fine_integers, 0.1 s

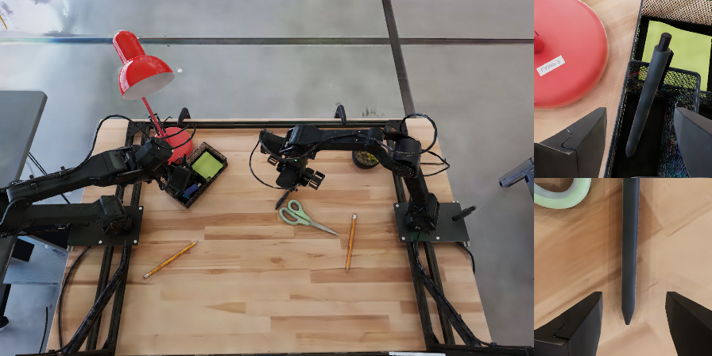R 144 -81 45, 0 0 -100, 55 84 0, 33. L 155 293 126, 53 -26 -81, -48 -88 -2, 35. Camera -305 23 1026, 42 -2 -91, -2 -100 1
14399,-8149,4463,8993,30062,-33,3332,15472,29330,12600,27770,-7187,9167,3451

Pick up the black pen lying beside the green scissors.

14326,-8138,3426,8910,30037,-161,3364,15453,29337,12605,27770,-7187,9167,3526
